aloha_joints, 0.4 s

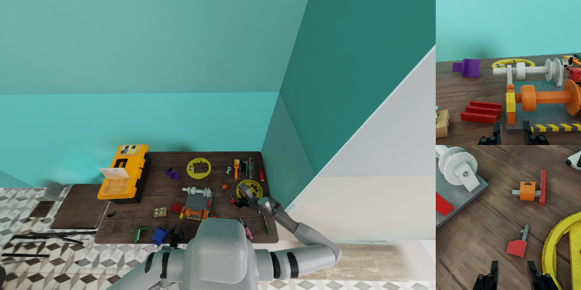R joints 21 65 -44 -125 73 46 -9, 371 -122 86, 40 52 -75, 66 -74 -16, 37. L joints 54 56 33 -112 4 -48 57, 214 258 77, 99 -13 0, -13 -99 0, 27. Camera -48 -1 1192, 64 1 -77, 0 -100 -1
[0.950, 0.970, 0.582, -1.953, 0.073, -0.835, 1.002, 0.38, 0.371, 1.142, -0.760, -2.179, 1.266, 0.798, -0.152, 0.53]

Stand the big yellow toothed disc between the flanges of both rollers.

[0.950, 0.970, 0.582, -1.953, 0.073, -0.835, 1.002, 0.40, 0.416, 1.074, -0.767, -2.127, 1.259, 0.936, -0.241, 0.53]
